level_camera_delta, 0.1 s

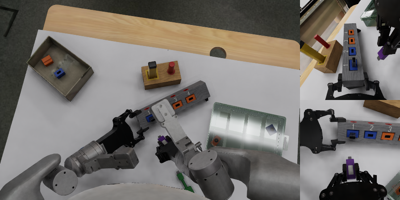R 40 872 110, -30 88 37, 83 5 56, 17. L -29 902 169, 71 36 60, 39 50 -77, 44. Camera 944, 0 97 25, 100 0 0

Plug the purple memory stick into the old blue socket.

R501497511495502496483 L500500500500500500456
